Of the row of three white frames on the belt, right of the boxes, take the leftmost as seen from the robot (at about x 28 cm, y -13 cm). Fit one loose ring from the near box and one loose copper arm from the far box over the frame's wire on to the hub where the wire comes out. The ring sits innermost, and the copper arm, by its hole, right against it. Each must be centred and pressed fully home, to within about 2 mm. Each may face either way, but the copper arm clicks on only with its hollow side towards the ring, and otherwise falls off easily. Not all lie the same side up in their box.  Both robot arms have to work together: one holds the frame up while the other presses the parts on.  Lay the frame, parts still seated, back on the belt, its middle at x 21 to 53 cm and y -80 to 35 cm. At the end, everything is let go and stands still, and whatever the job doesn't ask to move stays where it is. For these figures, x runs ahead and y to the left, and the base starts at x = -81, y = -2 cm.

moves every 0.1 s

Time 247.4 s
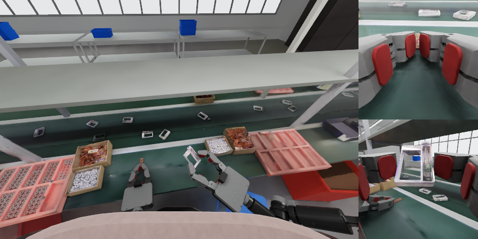C547 R516641315421484560560502580033e636614249 L437701329479531593598503521016e416627229 E500547

L499499502e506498503
L499500502e507498504
L499500502e507497504
L500500502e507497504
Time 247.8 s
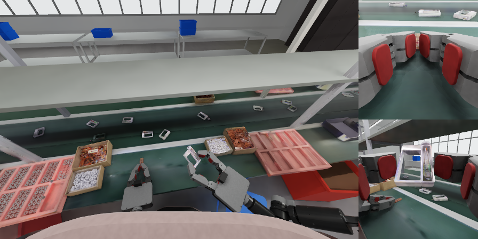C547 R516641315421484560560502580033e636614249 L436701330479531593598503521016e416627230 E500547

L499500503e507498504
L499500503e506498503
Le506498503
L499499501e506498503
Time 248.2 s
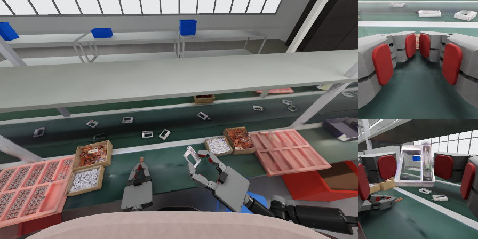C547 R516641315421484560560502580033e636614249 L436701331479531593598504521016e416627230 E500547

L500499502e506498503
L500500502e507498504
L499500502e506498504
L499500502e506498504
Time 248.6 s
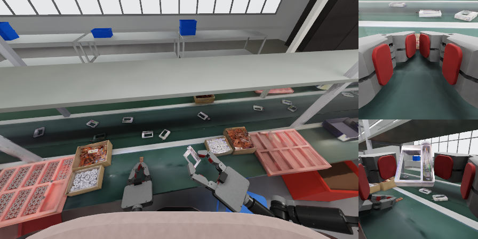C547 R516641315421484560560502580033e636614249 L436701332478531593598503522016e416627230 E500547

L500500502e506498504
L500499502e506498504
L499499502e506498503
Le506498503
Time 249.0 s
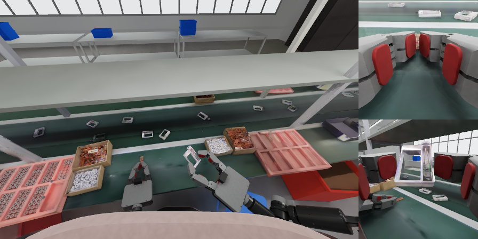C547 R516641315421484560560502580033e636614249 L436701332479531593598503521016e415627231 E500547

L499500501e507498504
L500500502e507497504
L500499503e507498504
L500499503e506498504
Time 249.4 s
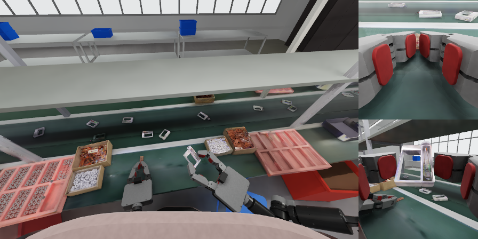C547 R516641315421484560560502580033e636614249 L435701333479531593598503521016e415627231 E500547

L499500502e506498504
L499500502e506498503
L500500502e506498503
L499500502e506498504
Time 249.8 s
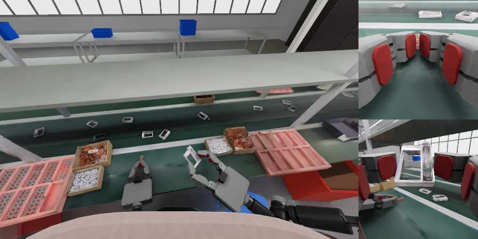C547 R516641315421484560560502580033e636614249 L435701334479531593598504521016e415627232 E500547

Le506498503
L500499501e506498503
L499499502e506498504
L500500502e506498504
